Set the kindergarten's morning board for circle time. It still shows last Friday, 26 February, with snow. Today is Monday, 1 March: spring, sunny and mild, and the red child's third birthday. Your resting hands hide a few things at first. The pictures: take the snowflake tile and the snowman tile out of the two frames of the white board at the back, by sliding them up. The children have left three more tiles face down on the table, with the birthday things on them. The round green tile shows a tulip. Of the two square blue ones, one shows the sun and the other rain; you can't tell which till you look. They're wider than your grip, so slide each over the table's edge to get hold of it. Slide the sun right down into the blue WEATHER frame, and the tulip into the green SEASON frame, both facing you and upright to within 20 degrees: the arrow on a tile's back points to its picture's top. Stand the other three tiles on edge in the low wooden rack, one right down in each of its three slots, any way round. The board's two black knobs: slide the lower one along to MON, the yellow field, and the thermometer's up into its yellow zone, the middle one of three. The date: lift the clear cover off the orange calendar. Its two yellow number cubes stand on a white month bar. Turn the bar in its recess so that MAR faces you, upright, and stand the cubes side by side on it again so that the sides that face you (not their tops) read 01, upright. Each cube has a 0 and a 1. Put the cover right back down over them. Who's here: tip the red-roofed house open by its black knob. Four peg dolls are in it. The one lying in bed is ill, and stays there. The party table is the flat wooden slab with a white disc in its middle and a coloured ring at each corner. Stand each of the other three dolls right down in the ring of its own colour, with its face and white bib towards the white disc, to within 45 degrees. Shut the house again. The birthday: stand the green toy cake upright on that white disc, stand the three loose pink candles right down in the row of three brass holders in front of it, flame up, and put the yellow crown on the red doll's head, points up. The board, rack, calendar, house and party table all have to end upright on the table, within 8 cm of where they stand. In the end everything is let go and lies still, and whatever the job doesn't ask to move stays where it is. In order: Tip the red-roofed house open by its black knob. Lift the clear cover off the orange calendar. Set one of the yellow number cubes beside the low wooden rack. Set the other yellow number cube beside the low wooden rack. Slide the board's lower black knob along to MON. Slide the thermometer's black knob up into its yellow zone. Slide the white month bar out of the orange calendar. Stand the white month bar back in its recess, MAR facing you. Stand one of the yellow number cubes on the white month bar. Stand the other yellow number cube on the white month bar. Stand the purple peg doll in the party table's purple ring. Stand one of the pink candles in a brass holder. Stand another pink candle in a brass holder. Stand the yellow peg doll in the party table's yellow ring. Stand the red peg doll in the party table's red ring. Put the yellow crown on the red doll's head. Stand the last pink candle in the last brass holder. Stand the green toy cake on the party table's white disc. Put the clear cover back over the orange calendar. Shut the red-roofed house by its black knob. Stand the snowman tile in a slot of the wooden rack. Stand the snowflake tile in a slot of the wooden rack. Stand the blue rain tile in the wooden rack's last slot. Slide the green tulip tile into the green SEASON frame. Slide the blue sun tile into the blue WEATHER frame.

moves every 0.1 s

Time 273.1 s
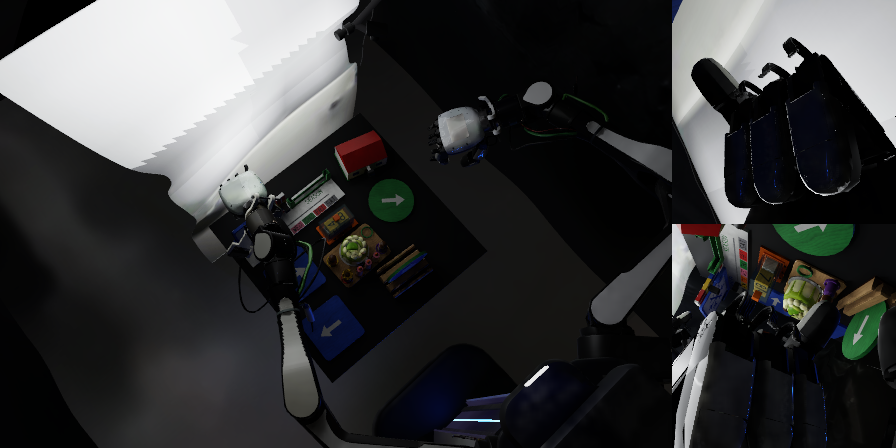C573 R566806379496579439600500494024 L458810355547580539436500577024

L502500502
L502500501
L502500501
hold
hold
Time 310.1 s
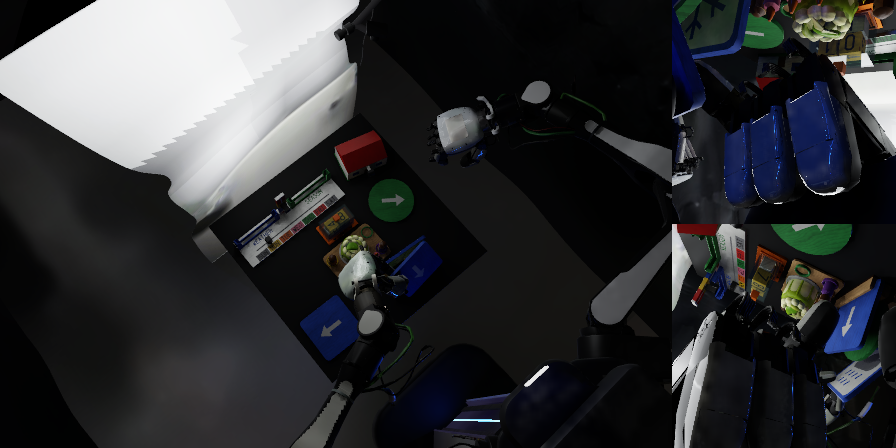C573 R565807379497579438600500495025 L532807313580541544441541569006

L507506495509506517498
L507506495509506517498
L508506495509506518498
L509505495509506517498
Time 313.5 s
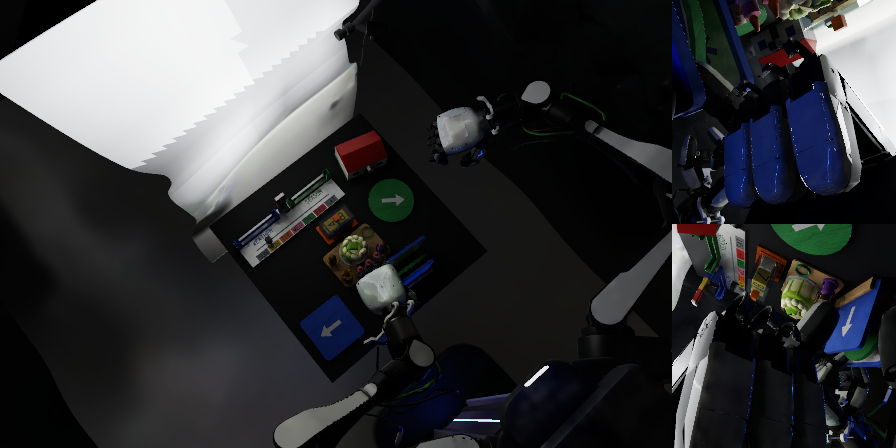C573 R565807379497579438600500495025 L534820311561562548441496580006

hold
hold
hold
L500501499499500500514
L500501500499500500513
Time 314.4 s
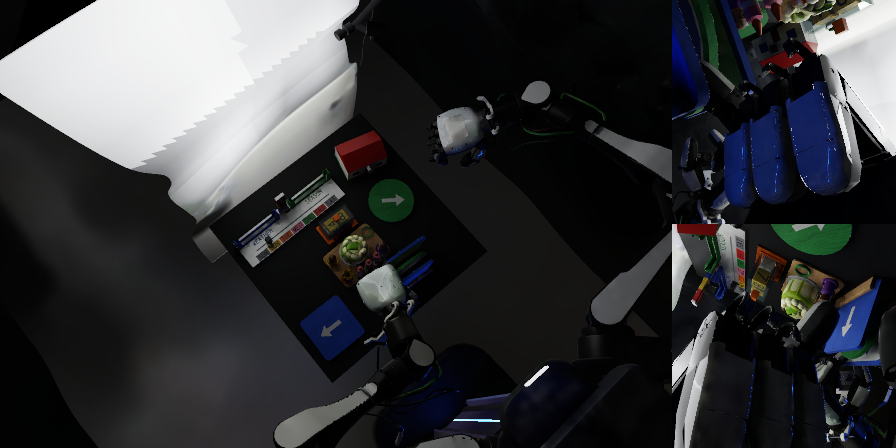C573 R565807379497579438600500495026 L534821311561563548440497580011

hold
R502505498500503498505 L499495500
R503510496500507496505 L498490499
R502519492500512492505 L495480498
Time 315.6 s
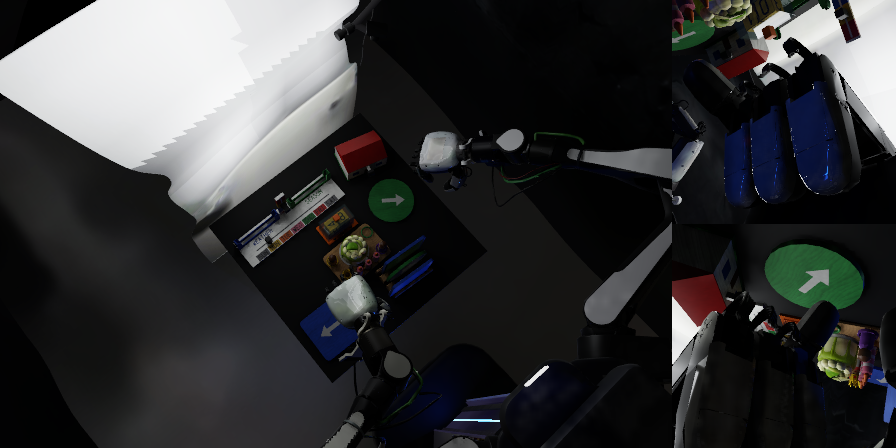C573 R558823372482580443587486453026 L516810302555566551432499574011

R486508490499508500500 L471497486498495503500
R481508492501510501500 L468497485498494502500
R477509490501512501500 L462496483498493502500
R481507488499507501500 L467496486498494503500
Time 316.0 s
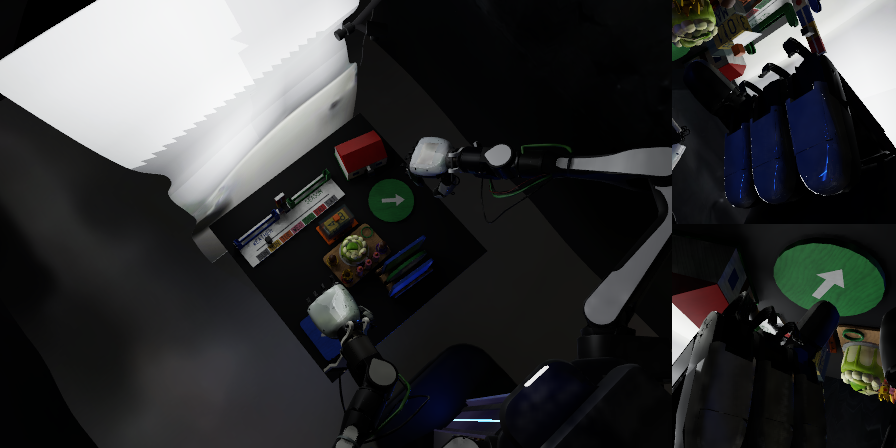C573 R553826370475581447580486441026 L506810297551569552428500570011

R480507488499507502500 L467496485498493503500
R477507490500511502500 L466495484499494502500
R474508492502512501500 L461494482499493502500
R480506490500507501500 L469496486498494503500
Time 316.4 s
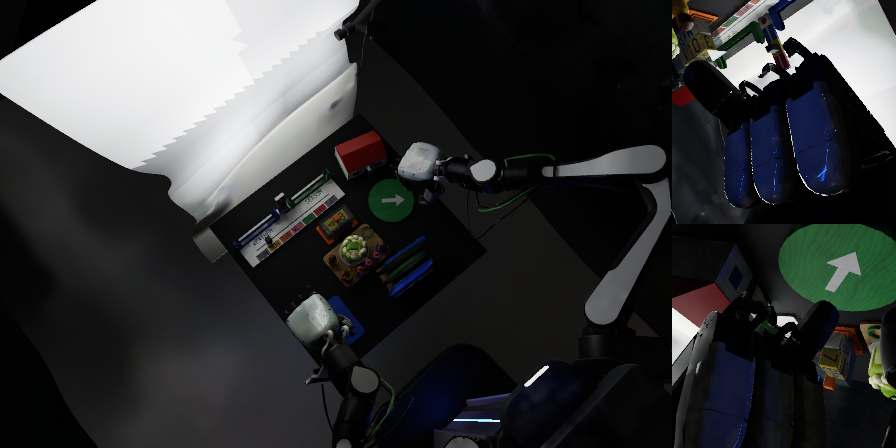C573 R545828368465580451570488430026 L495808292546571554424500565011

R479506490499507501500 L470496486498494503500
R477506493500510501500 L468496485498494501500
R473506494501512501500 L463495482498494502500
R480505493500507501500 L469495486499494503500
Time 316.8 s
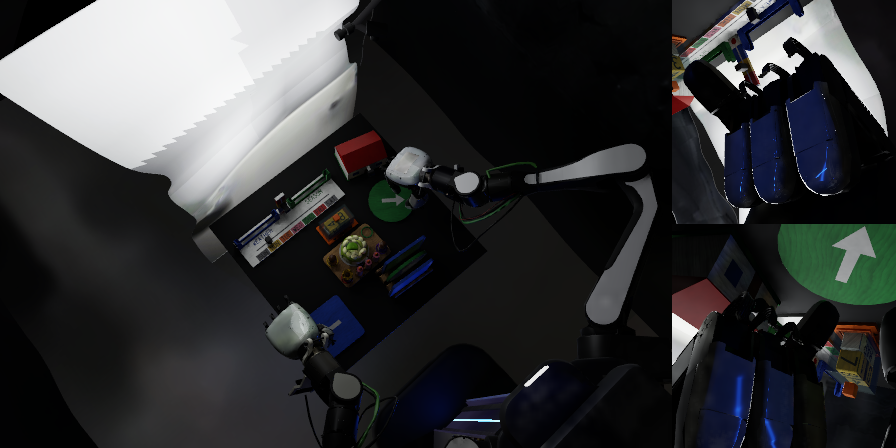C573 R537830366458580457560489421026 L484808287541573555420500560011

R479505492500508501500 L471496485499494502500
R478506496501511501500 L469497484498495501500
R476506497502512501500 L464496481497494502500
R481505494500507500500 L471496486498494503500
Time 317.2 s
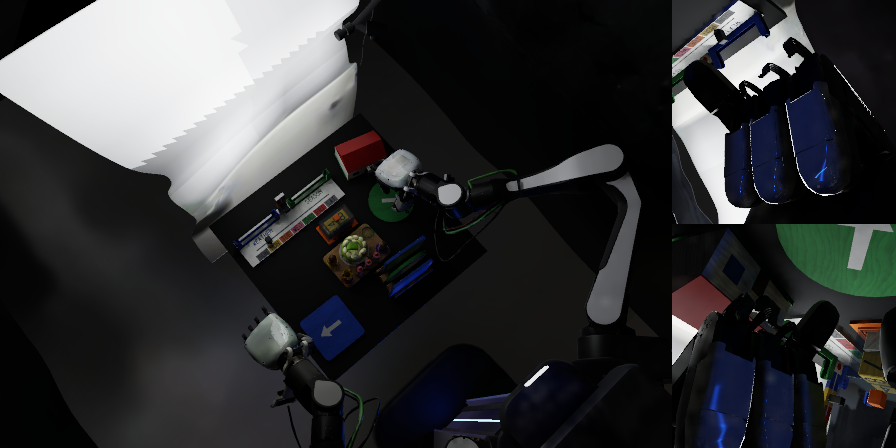C573 R531832366452580465548491413026 L474807282536575555416500555011

R479506494501510500500 L476496489500495502500
R477507498502514500500 L479497490499496501500
R480506498502511500500 L483498491498497501500
R481506495501510499500 L489497495
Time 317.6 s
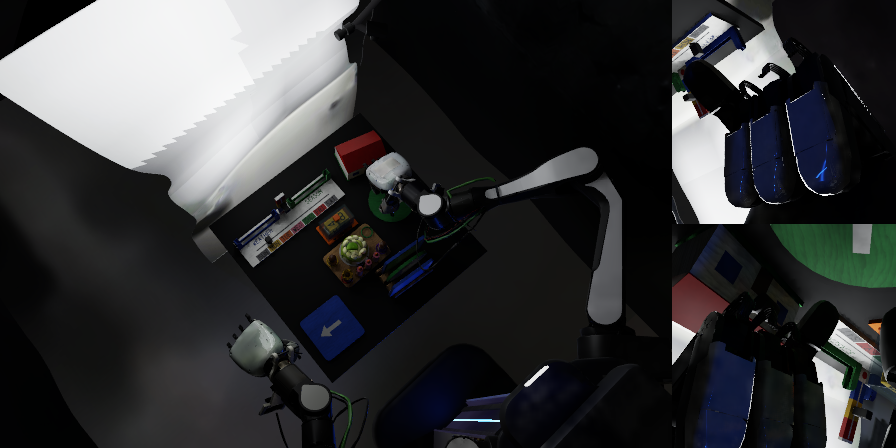C573 R524834366447581476533493406026 L467806279533577555414500551011

R483506498502511499500 L496498498
R484505500503511499500
R489504497501506499500
R491503497501506499500
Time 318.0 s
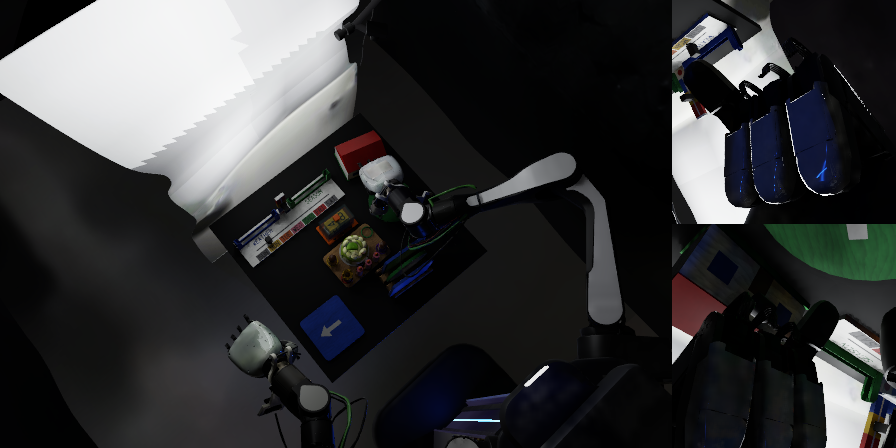C573 R520836367446583485521496402026 L467806278533576555414500551011

R492503500502508499500
R492504502503510499500
R491504500502509499500
R492504498502508499500
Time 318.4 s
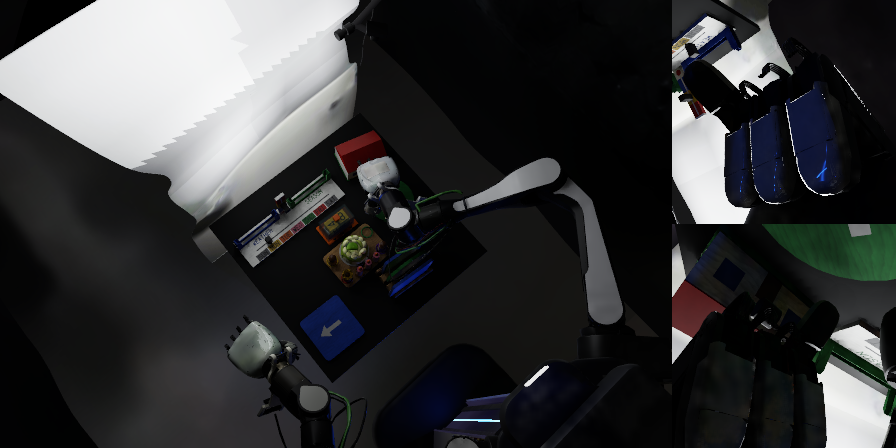C573 R518837369446584495508499400026 L467806278533576556414500551011

R493503499502509499500
R496502499501505499500
R497501498
R498500499
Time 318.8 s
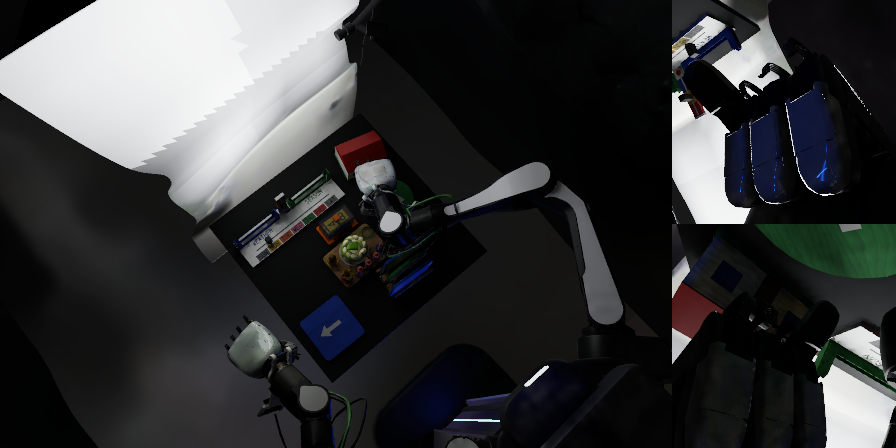C573 R517838368447585499502500400026 L467806278533576556414500551011

hold
hold
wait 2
R502505497500495500500
R504509495501490500500
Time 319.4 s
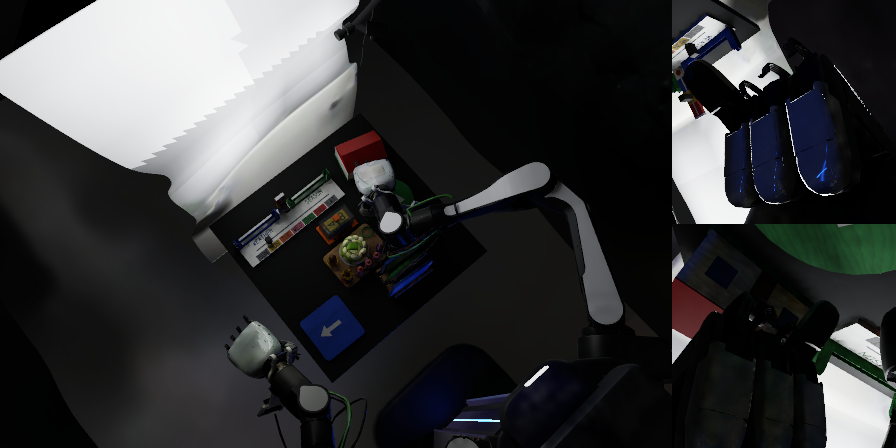C573 R516838367446584497507500400026 L467806278533576556414500551011

R505514493500486499500
R506516494500486499500
R504512498500491499500
R502509499500497499500
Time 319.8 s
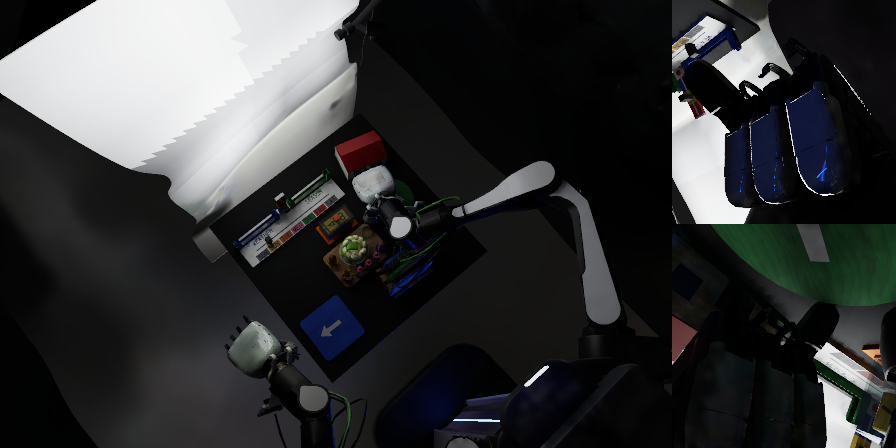C573 R517843365448585489521500402026 L467806278533576556414500551011

R503504501
R506502502
R515501504
R522501505
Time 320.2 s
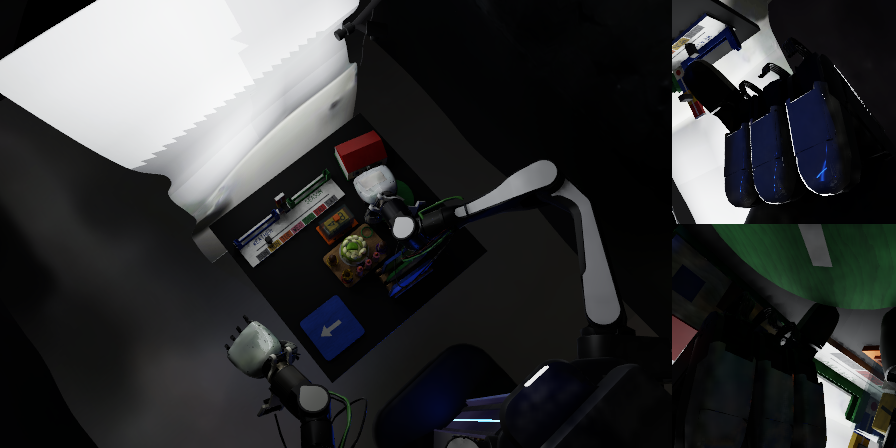C573 R518843365447584488522500403026 L467806278533576556414500551011

R530502508500504499500
R535502511500507499500
R538503515500513498500
R538503517500517497500
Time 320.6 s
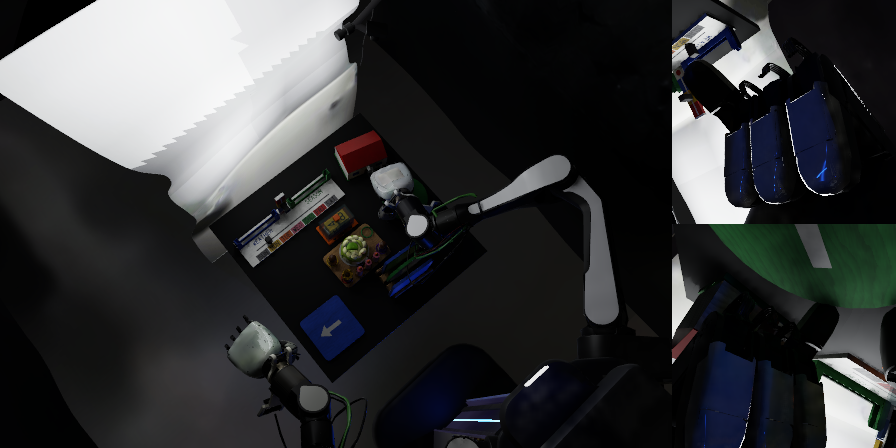C573 R528843368445583494512500401026 L467806278533576556414500551011

R533503515500517497500
R530503513500515498500
R524502509500511498500
R521502507500508497500
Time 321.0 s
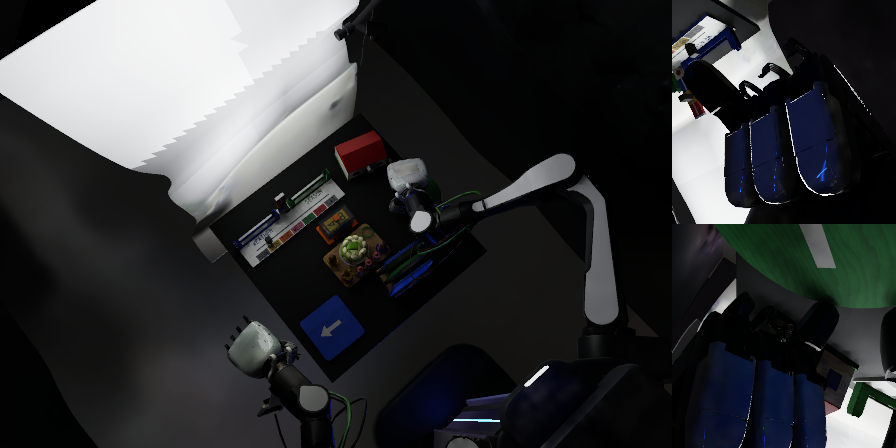C573 R536843372445583503495501400027 L467806278533576556414500551011

R516502505499505498500
R514502503499502498500
R509498502
R504493502
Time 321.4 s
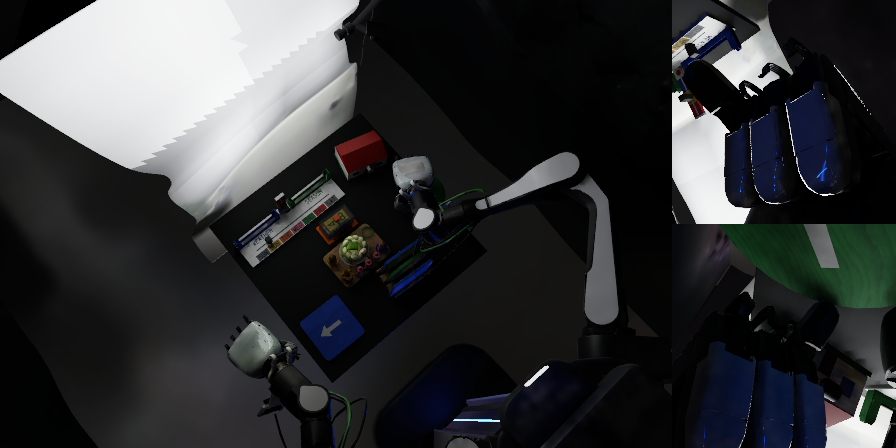C573 R539842373447584504492500400027 L467806278533576556414500551011

R501487501
R500483501
R500488501
R501495502
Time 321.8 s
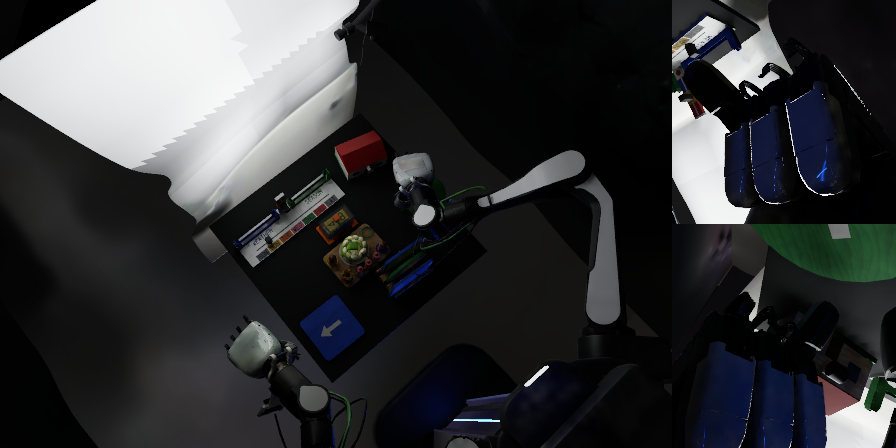C573 R538837373447584504492500400027 L467806278533576556414500551011

R502499501
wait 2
R508498504497501501500
R515497508494503503500
R525495515489506505500
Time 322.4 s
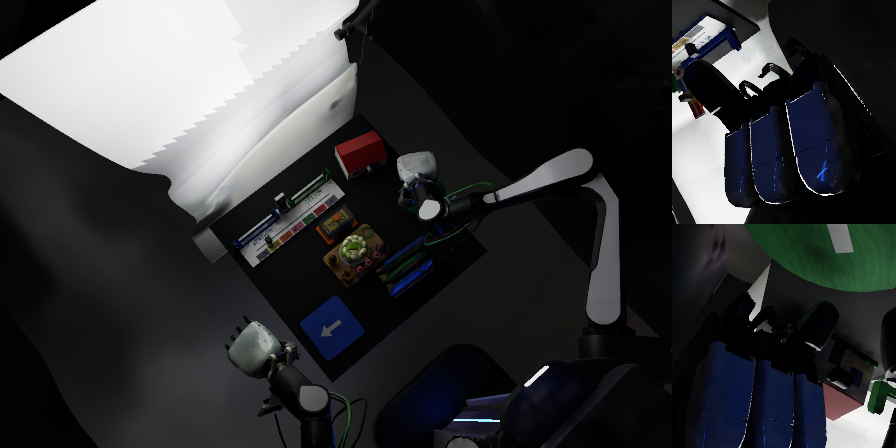C573 R542838373445584499491493401027 L467806278533576556414500551011

R532494519485507506500
R535495522484509507500
R535496523485510507500
R531497519484510507500
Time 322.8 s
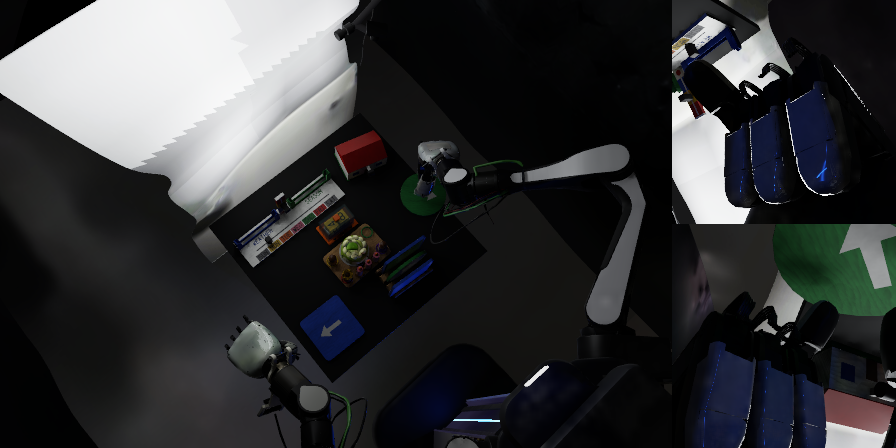C573 R552837378437576486483468407027 L467806278533576556414500551011

R528497517484510508500
R524498515484509509500
R523498514484509508500
R521499513484509508500
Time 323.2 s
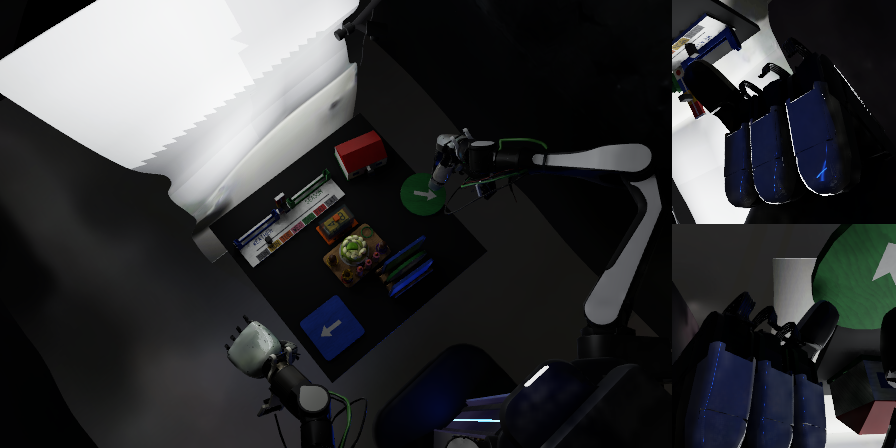C573 R560837380428564475479445419027 L467806278533576556414500551011

R519499512485509509500
R517500511486509508500
R515500510487509507500
R510501508488508507500
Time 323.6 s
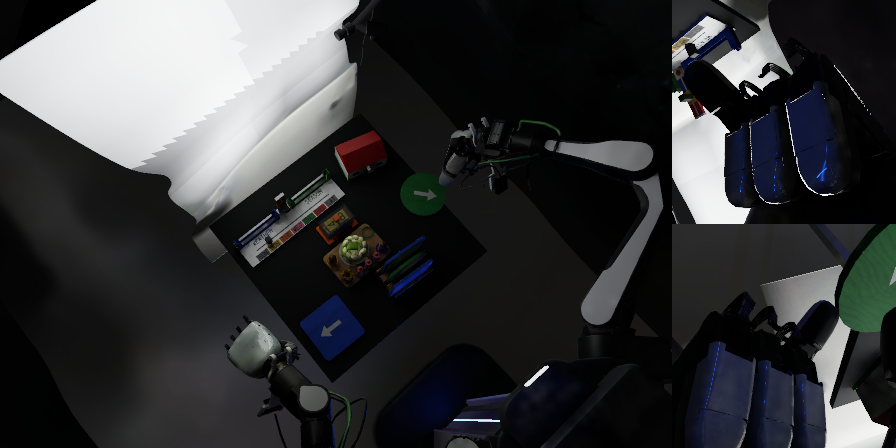C573 R566838382419551470478427435027 L467806278533576556414500551011

R507503505489507506500
R506503505490506506500
R506504504490506505500
R505504504491507505500
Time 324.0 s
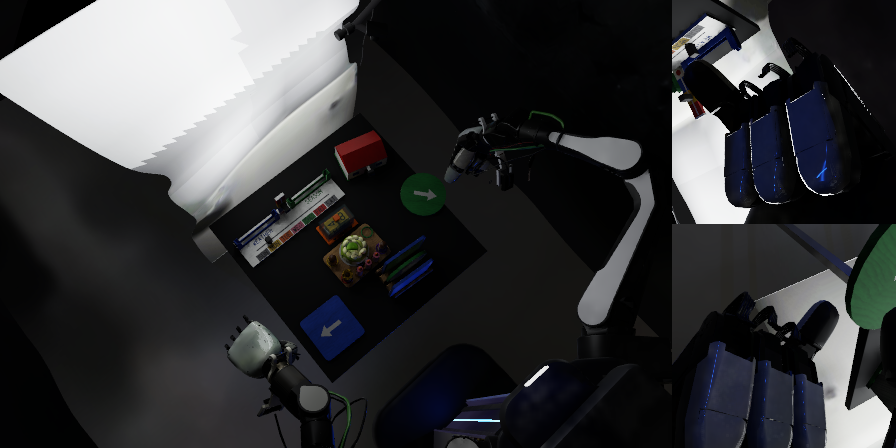C573 R569838383414540469481417447027 L467806278533576556414500551011

R505504503491506504500
R505504502490506505500
R505504502489506505500
R505506502487507505500
